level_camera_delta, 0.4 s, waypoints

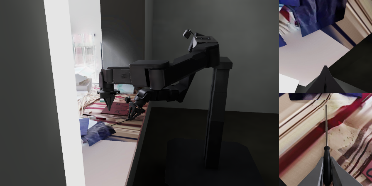R -55 669 1383, -52 79 -34, -54 1 84, 13. L -154 504 1155, 2 98 -17, 89 6 45, 0. Camera 686, 0 34 94, 100 0 0

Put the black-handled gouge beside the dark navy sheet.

R499501499500500501487
